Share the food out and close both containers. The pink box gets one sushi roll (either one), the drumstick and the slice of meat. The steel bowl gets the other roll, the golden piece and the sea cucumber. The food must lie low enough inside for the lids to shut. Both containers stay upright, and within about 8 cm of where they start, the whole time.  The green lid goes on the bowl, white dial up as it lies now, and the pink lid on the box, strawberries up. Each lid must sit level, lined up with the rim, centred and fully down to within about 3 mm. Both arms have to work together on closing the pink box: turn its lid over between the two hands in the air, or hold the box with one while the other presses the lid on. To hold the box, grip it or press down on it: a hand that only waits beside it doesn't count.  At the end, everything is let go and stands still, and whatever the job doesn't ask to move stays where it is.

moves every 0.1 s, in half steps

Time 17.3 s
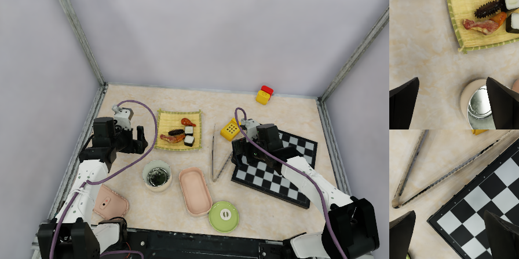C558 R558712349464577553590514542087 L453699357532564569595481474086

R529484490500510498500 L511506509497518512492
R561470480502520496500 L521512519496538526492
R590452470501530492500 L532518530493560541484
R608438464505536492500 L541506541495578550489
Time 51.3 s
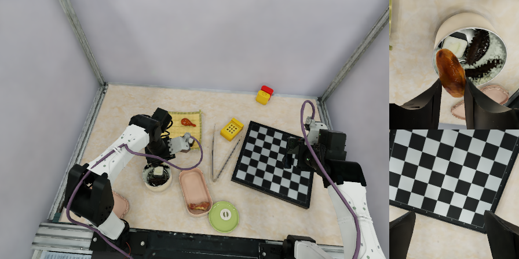C558 R602689334503577564600501493087 L473710336518598497520494402027

L484544445507516485490
L501568482509510485490
L515564513513506485490
L520554525515504485490
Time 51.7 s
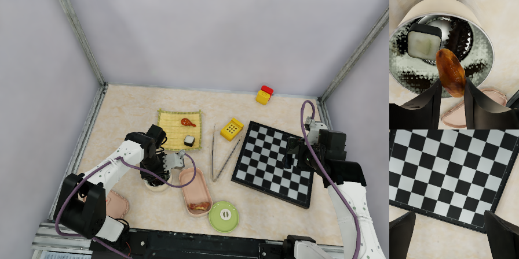C558 R602689334503577564600501493087 L469722328517598494516491402027

L520538531515502485490
L518530529513502485490
L518516523509502487490
L517502519509502487490
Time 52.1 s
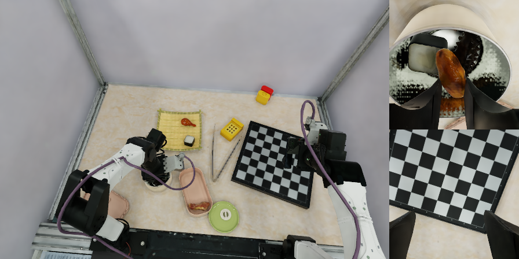C558 R602689334503577564600501493087 L469728330519598497516494401027

L519494517507502487490
L517492515507502487490
L517492511505502488490
L517492511505502488490
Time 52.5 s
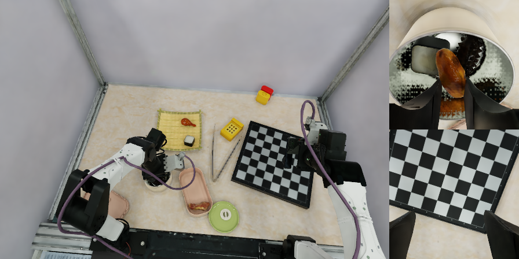C558 R602689334503577564600501493087 L470728331520598498516495401027

L515492509505502490490
L512492505503502492490
L508492503504500496490
L504494502
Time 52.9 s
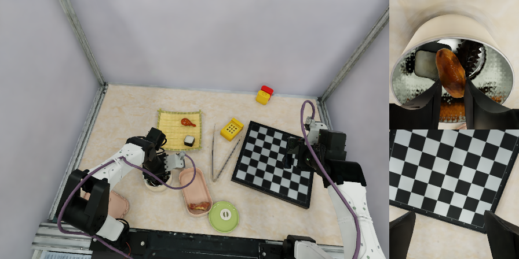C558 R602689334503577564600501493087 L471728332523597499515495401027

L502494502
L500494500
L498496498
hold
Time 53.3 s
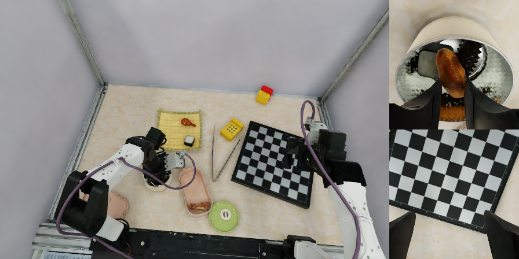C558 R602689334503577564600501493087 L472727332524597500515497401027

hold
L498502496
L498502496
L498502498
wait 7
L498500498498500500514
L498500498498500500512
L498500498498500500511
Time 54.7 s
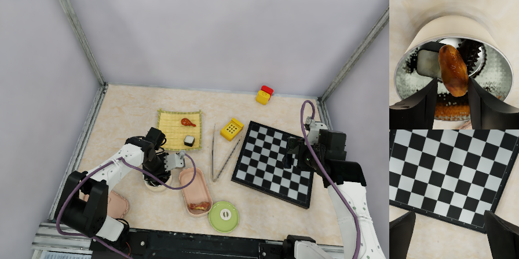C558 R602689334503577564600501493087 L472727332524597500515496401038

hold
hold
hold
L500460502
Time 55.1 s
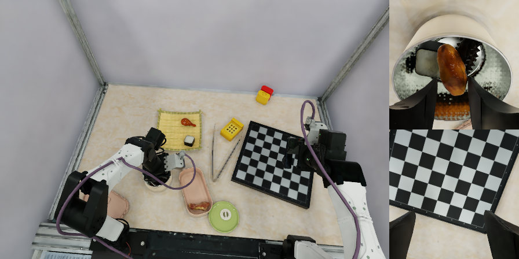C558 R602689334503577564600501493087 L471727331524597499515495401039

L500420502
L509382515502496500500
L518358527504490498500
L542394553498460498513
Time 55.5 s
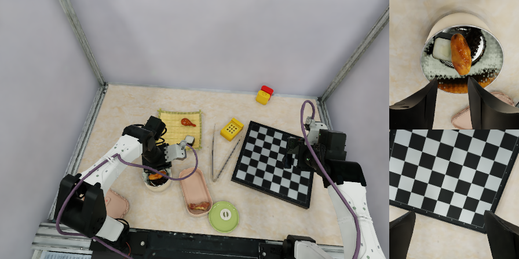C558 R602689334503577564600501493087 L474711336525597502518498402040

L559440572490430499513
L577496595482404499521
L588526606478392500512
L595530620485384493509
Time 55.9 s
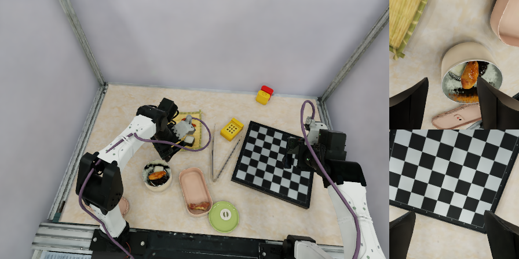C558 R602689334503577564600501493087 L484710350522597503555490417062

L601526631493382488500
L602530633499382484500
L603536633499384484500
L586552606501408486500
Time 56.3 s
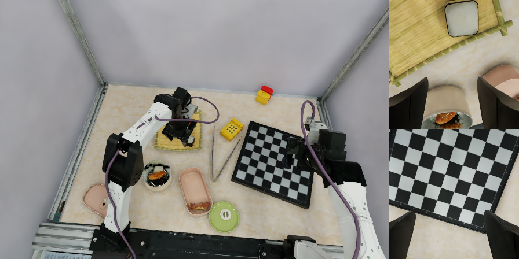C558 R602689334503577564600501493087 L496717369522597510589484457062

L570564581503432488500
L546564551507460491500
L537552540510478493500
L528544532512490495500
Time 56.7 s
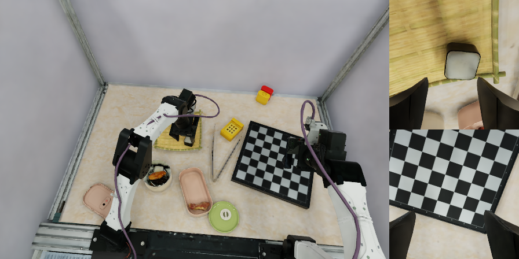C558 R602689334503577564600501493087 L501726375522597513596481478062

L524546524510494497500
L517538517508498497500
L515526515508498499500
L515514513508500499500
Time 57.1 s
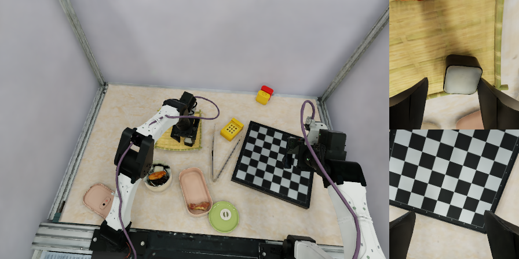C558 R602689334503577564600501493087 L502730376522596514596481479062

L515510513508500499500
L513510511506500500500
L513510509
L511510507
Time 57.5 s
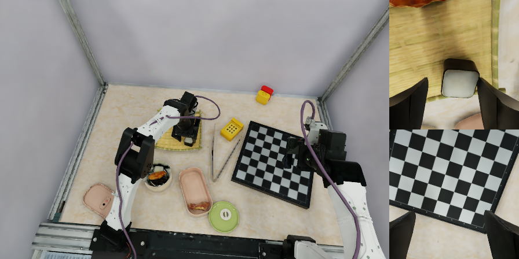C558 R602689334503577564600501493087 L503731377522596516596481479062

L506508506
L502504504
hold
hold
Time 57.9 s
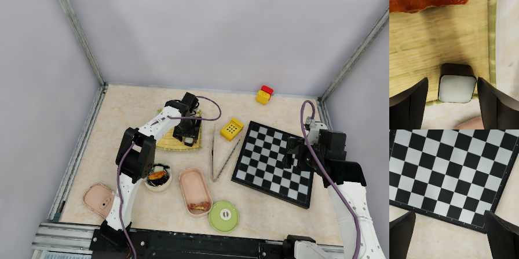C558 R602689334503577564600501493087 L504732377523596517596481479062

hold
hold
L498498498500500500460
L498498500500500500460
L498500498500500500460
